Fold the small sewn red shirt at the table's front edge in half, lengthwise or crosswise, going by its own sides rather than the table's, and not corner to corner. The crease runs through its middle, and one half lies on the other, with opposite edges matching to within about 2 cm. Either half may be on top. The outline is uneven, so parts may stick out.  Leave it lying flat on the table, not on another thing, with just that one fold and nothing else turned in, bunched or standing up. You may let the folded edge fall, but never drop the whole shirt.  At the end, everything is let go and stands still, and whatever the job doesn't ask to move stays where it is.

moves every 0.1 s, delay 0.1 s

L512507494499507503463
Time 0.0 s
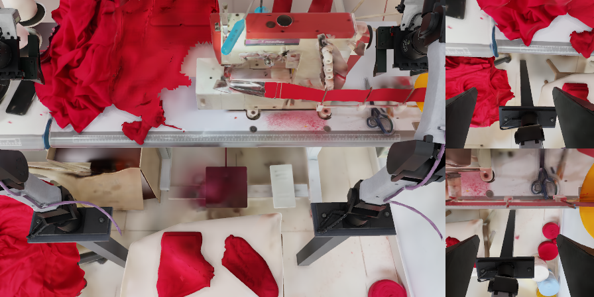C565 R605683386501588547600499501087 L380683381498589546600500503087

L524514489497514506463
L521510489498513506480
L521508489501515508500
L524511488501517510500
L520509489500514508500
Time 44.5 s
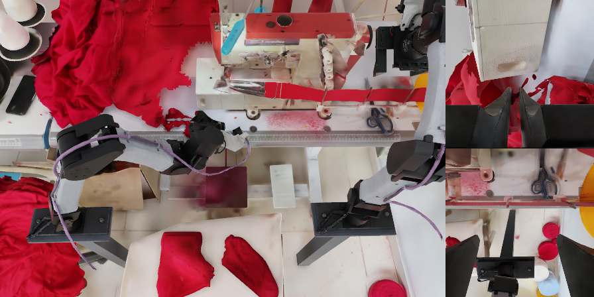C565 R605683386501588547600499501087 L485738389524533591506593465009

L502512487496502501492
L502515486494503501492
L503514487494503500492
L505513489492503499492
L507513489490504499492
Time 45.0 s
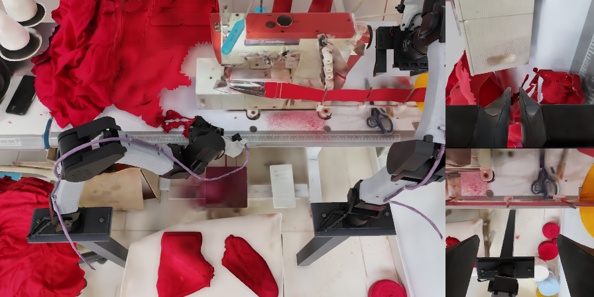C565 R605683386501588547600499501087 L483742386522536590501593462009

L509511490489505499492
L513508492488505496492
L515503494489505494492
L517498495492504492492
L516495496494503491492
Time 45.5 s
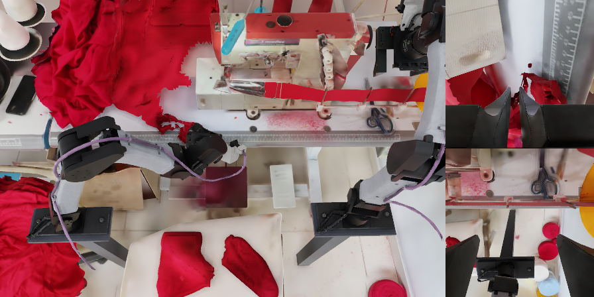C565 R605683386501588547600499501087 L481748384520548586491588453009

L516494497495503491492
L516493497496503490492
L515493497496502491492
L513493497497502492492
L511493498498502493492
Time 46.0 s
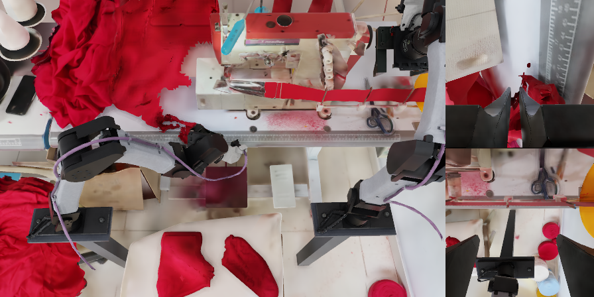C565 R605683386501588547600499501087 L483748383522550584493587450009

L507494498499502495492
L504495499
L502496500
L501497500
L499498500
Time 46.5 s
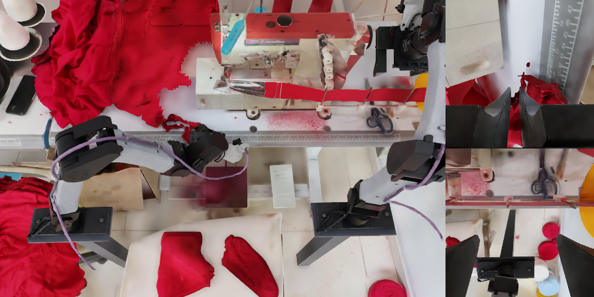C565 R605683386501588547600499501087 L485747383526551582497585448009

L499498500
L498498501
L498499501
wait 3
L498499495499501504492
L498499491498502506492
L499498489497502507492
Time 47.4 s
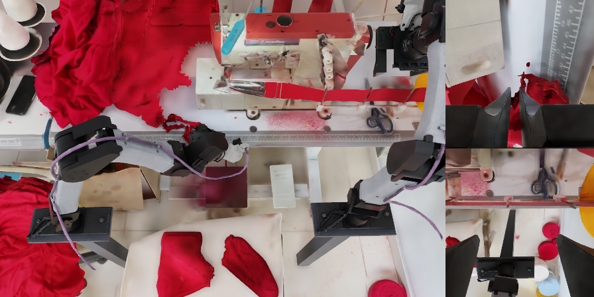C565 R605683386501588547600499501087 L485747382526551582496585448009

L502498491498502504492
L503498492
L503498492498501500492
L502499490497501501492
L502499489497500500492
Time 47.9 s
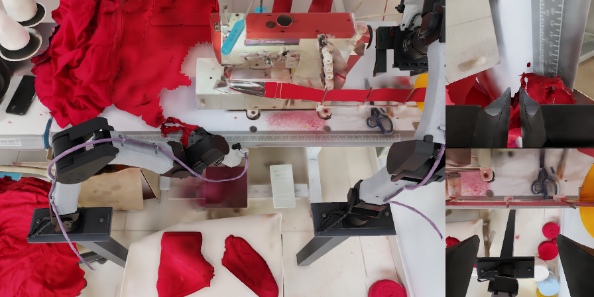C565 R605683386501588547600499501087 L484747379525555580490583445009

L503499492
L503498495
L503498497
L502498498
L502498498
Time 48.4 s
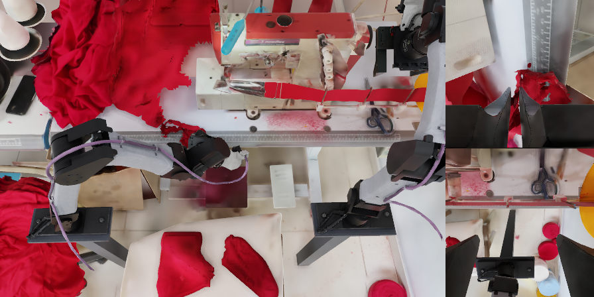C565 R605683386501588547600499501087 L484747377525557578490582444009

L502498498
L502498499
L501498500
hold
hold
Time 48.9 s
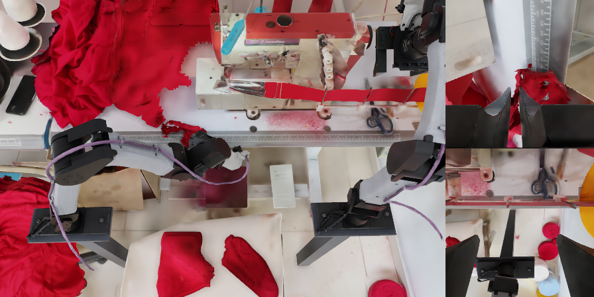C565 R605683386501588547600499501087 L485747377525557578490582443009

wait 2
L500501498493501503492
L500503496485502506492
L502503496480502505492
L505503498478502502492
L505504501477501501492
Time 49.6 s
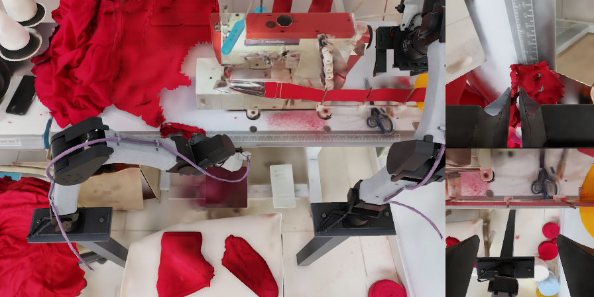C565 R605683386501588547600499501087 L484746374519570568480571432009

L504507501476501502492
L504511500475501503492
L503518499474502504492
L502524498473502505492
L502526497472502506492
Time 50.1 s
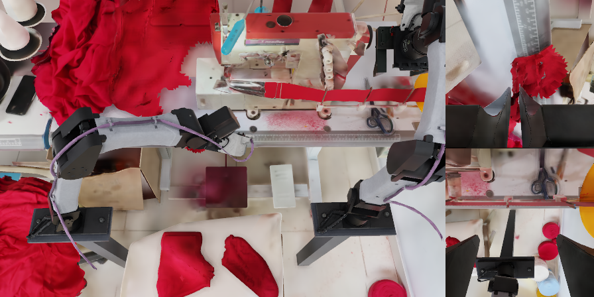C565 R605683386501588547600499501087 L484741375516587546478548415009

L502525497479502504492
L502525498487503502492
L500523497492503503492
L499522497494503504492
L498522499495502504492
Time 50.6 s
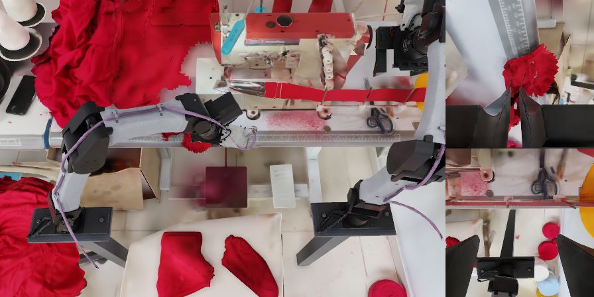C565 R605683386501588547600499501087 L485742375514594531478534408009

L497522499495502504492
L497518499496502503492
L498512499497502502492
L498507500
L498505500
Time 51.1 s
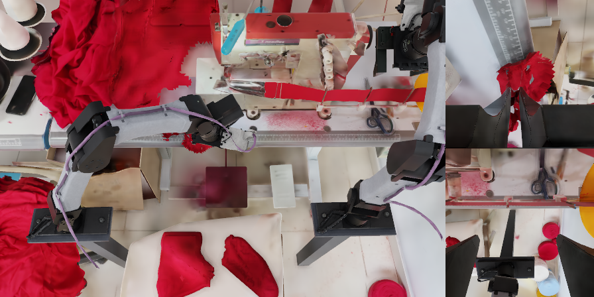C565 R605683386501588547600499501087 L485746374512595528475530408009

L498504500
L498502500
L498502500
L498502500
L498502500
L498502499
L498502499
L498502499
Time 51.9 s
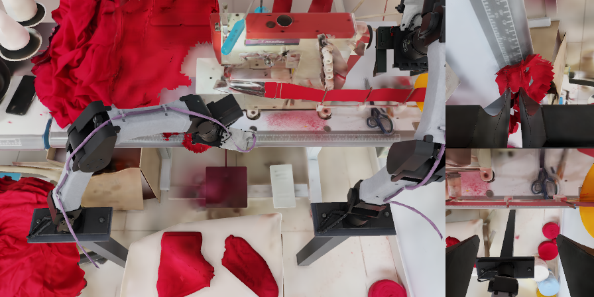C565 R605683386501588547600499501087 L485747374512596527475529408009

hold
hold
hold
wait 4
L500485505503497495492
L500471509506494489492
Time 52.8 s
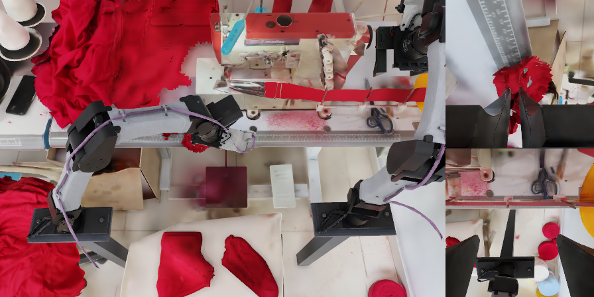C565 R605683386501588547600499501087 L485748374512596527475529408009

L501459515509491485492
L501446521511489483492
L502441527513489485492
L503441529514490488492
L505442533515490490492
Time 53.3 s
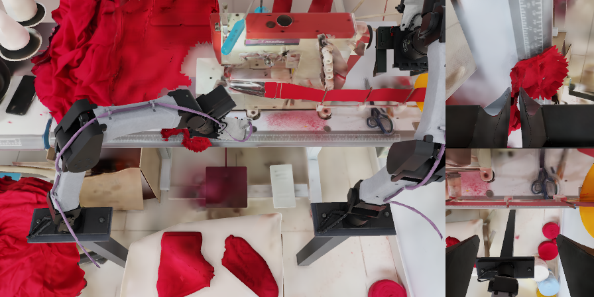C565 R605683386501588547600499501087 L484740379520592535486538408009

L507439536516490490492
L505437535516491492492
L503439534515492494492
L502440533515493495492
L502443533515494496492
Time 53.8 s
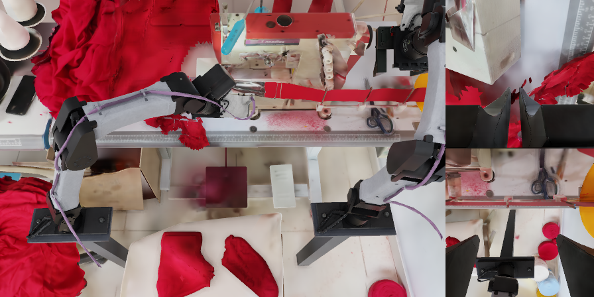C565 R605683386501588547600499501087 L487724390523584548497550414009

L500459524512495498492
L500472515509497499492
L499481509506498499492
L499482507505499499492
L500480507505499499492
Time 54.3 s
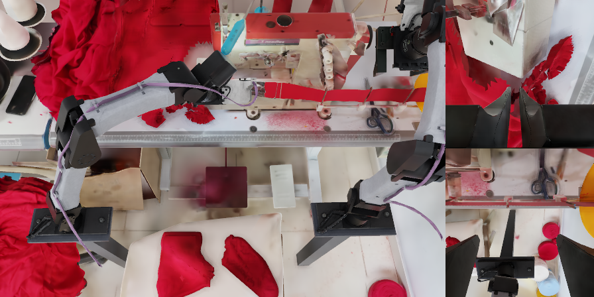C565 R605683386501588547600499501087 L487717395523580555502556417009

L500480507505499499492
L501481507505499498492
L504483507505499496492
L505484506504500496492
L505484505504500495492
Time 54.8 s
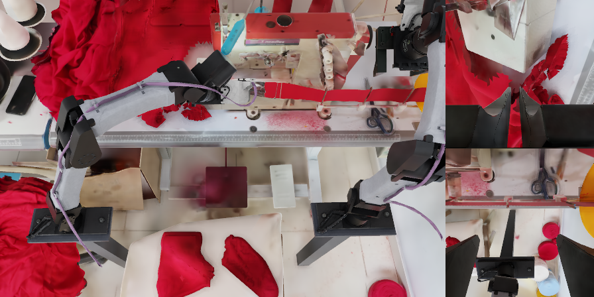C565 R605683386501588547600499501087 L486717395520581556500557418009

L506485505503500495492
L505486505503500495492
L505486504503500495492
L505486504503500495492
L505486504503500495492
L505486504503500495492
L505486504503500495492
L505486504503500495492
L505486504503500495492
L505486504503500495492
L505486504503499495492
L505488502508499495492
L505490501513499494492
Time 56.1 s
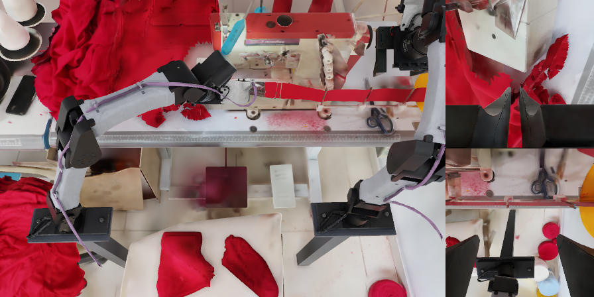C565 R605683386501588547600499501087 L486716396519580557500558419009

L504494497516499494492
L495496489511499499492
L486497480512500504492
L484504480515499506492
L482512481510499509492
